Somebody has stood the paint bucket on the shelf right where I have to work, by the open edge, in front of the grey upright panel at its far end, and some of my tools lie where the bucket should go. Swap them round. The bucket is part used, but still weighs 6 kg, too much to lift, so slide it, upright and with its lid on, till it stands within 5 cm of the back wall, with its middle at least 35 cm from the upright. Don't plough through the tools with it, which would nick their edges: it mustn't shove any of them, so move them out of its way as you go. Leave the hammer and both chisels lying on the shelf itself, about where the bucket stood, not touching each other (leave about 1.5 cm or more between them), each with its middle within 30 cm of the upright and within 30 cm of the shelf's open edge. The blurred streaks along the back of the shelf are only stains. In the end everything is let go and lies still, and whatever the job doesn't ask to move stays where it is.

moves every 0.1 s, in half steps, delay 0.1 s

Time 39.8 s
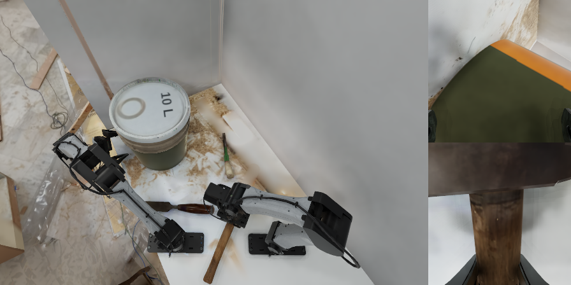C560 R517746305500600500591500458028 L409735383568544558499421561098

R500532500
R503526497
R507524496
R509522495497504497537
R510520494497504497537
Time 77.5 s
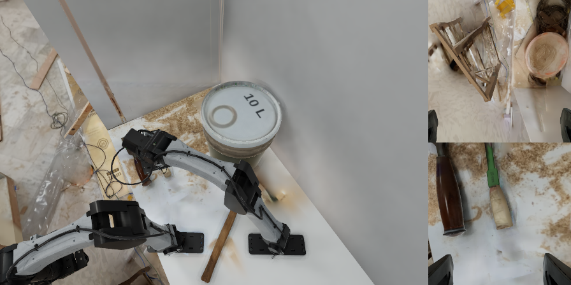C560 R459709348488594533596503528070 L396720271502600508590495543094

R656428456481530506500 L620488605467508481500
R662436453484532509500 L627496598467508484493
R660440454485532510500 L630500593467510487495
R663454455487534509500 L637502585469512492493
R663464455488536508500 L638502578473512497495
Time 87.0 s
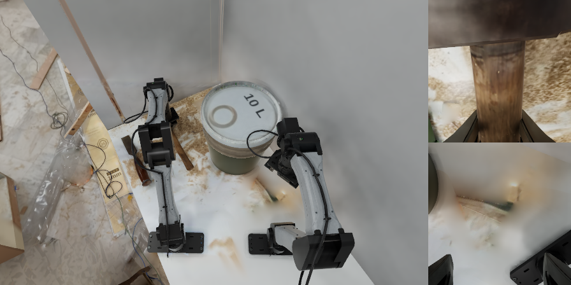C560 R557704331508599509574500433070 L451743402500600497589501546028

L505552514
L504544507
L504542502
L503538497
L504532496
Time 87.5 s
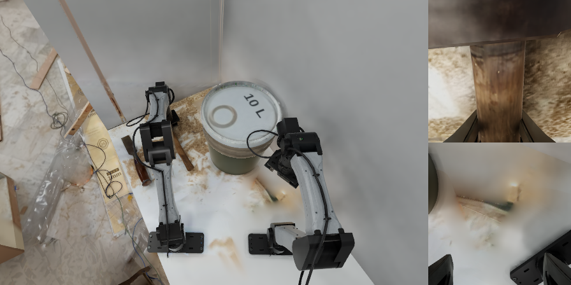C560 R557704331509599509574500433070 L451750405500600499589501546028

L504530496
L504526496496502498537
L504524496496502498537
L506524495496502498531
L505524493
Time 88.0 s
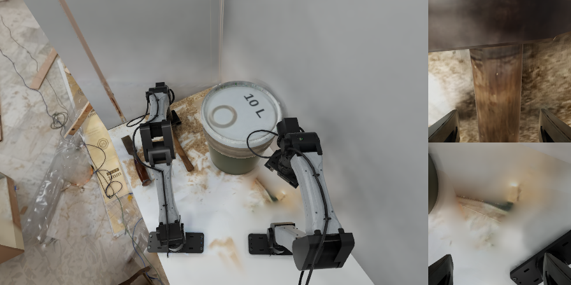C560 R557704331509599509574500433070 L451751406500600500589500546063

L505524490495500497500
L504524489495500497500
L505522488493500498500
L505500490495500497500
L504478489495500497500
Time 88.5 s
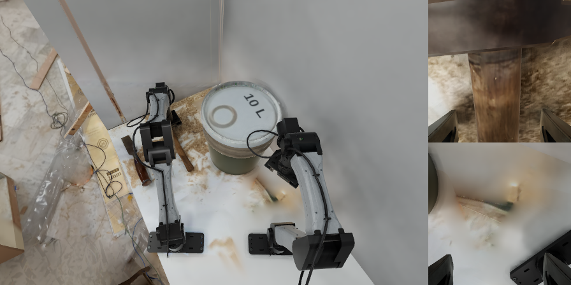C560 R557704331509599509574500433070 L451751406500600500589500546064

L504442486495500497500
L504408483
L508394458
L511394428493500498500
L513404419493500498500
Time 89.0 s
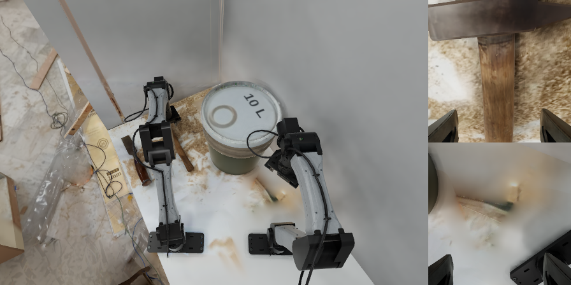C560 R557704331509599509574500433070 L451742404500600499589501546064

L511406434
L507436459
L504464475
L504482483
L504486486
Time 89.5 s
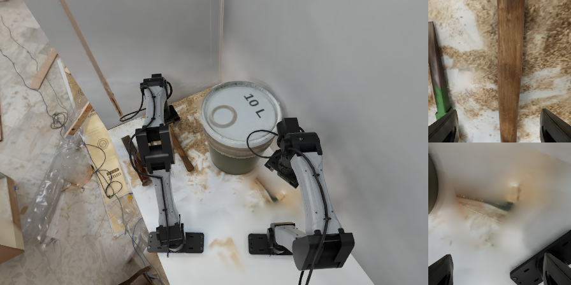C560 R557704331509599509574500433070 L452731396500600498589501546064

L504484489
L502484490
L502484493
L502486496
L501490499
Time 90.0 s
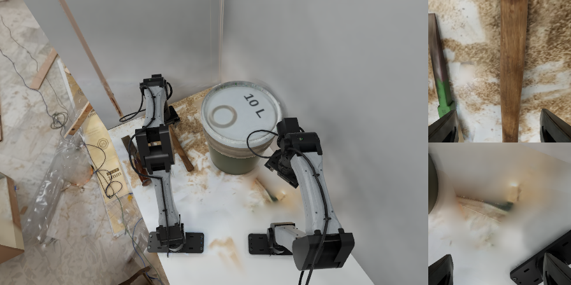C560 R557704331509599509574500433070 L452729394500600497589501546064

L501498501
hold
L500504503
L500504503
L500504503
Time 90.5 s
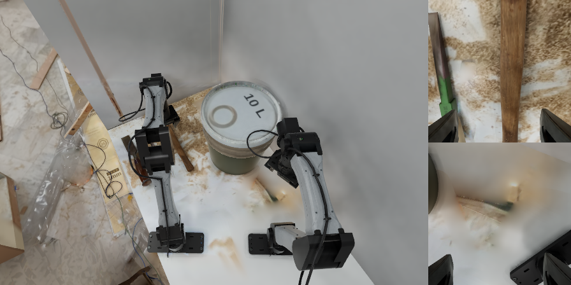C560 R557704331509599509574500433070 L452728394500600497589501546064

L500504503
L500504503
L500504503
L500504503
L500504503
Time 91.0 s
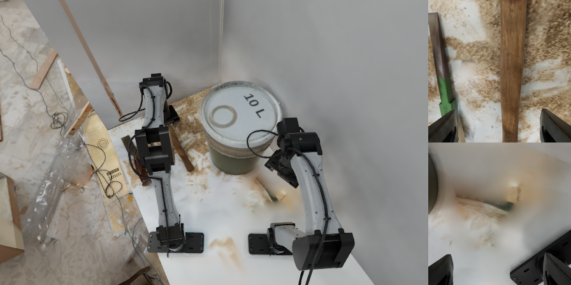C560 R557704331509599509574500433070 L452728394500600497589501546064

hold
hold
hold
hold
hold
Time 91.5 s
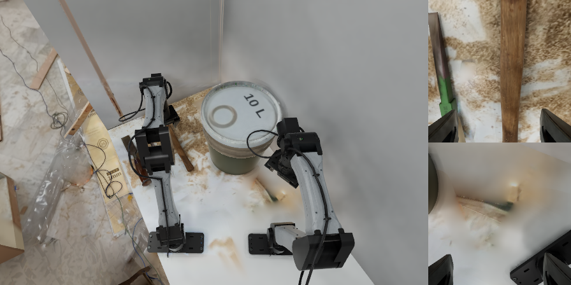C560 R557704331509599509574500433070 L452728394500600497589501546064

done
